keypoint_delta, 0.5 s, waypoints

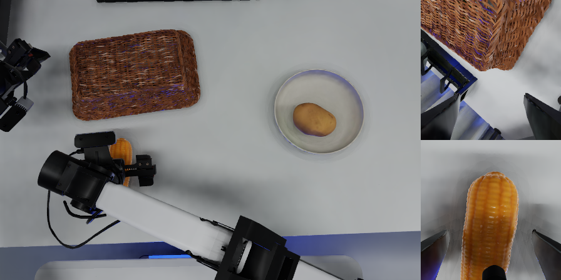R -192 760 132, -4 93 36, 100 1 8, 78. L -339 649 313, 31 74 60, -74 58 -33, 62. Camera 788, -1 97 24, 100 1 0

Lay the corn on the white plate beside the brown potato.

R500508503493500498502501500 L500500500504497501497502498
